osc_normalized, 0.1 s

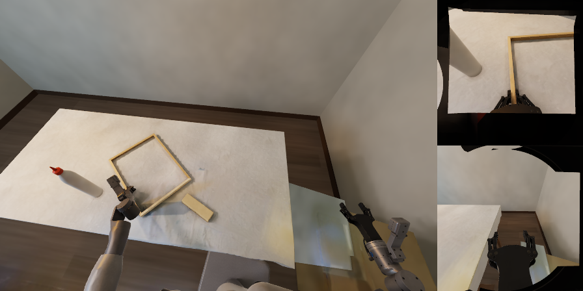R 471 -324 216, 92 29 -26, 29 -96 -4, 72. L 304 730 16, 42 65 -63, 84 -54 0, 12. Camera 143 142 942, 53 16 -84, 29 -96 -1

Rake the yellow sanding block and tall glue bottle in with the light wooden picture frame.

[0.000, 0.000, 0.000, 0.000, 0.000, 0.000, -1.00, -0.002, 0.002, 0.000, 0.000, 0.000, 0.000, -0.21]
